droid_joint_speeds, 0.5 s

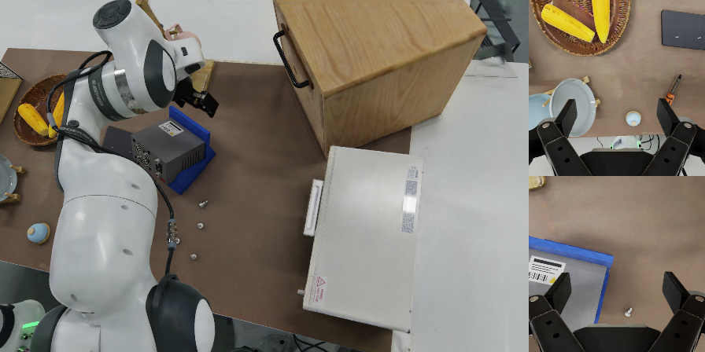R joints 11 19 5 -86 -4 109 32, 646 -183 221, 9 -2 -100, -24 -97 0, 88. L joints -2 1 0 -88 0 90 4, 560 380 351, 2 2 -100, -8 -100 -3, 88. Camera 254 -572 924, 31 24 -92, 20 -96 -18

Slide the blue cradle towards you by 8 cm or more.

[0.11, 0.25, -0.01, 0.19, -0.05, 0.05, 0.31, 0.00, 0.00, 0.00, 0.00, 0.00, 0.00, 0.00, 0.00, 0.00]
